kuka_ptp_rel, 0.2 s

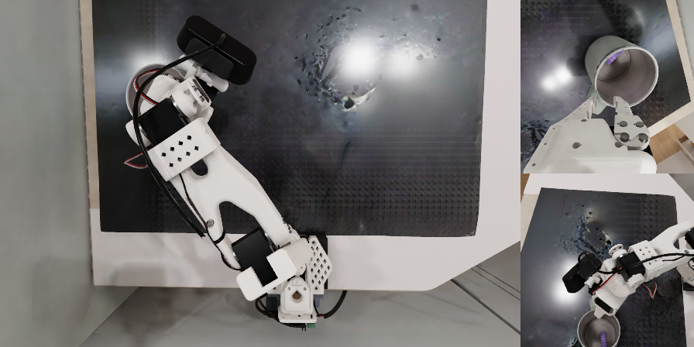R joints -32 15 -23 83 27, 224 143 117, 22 14 -97, 53 82 24, 21. Camera 163 21 544, -8 6 -100, -1 -100 -6

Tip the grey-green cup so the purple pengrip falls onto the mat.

PTP_REL {A1 0.98, A2 -10.91, A3 17.42, A4 -12.52, A5 -14.95}
GRIP(20.1)
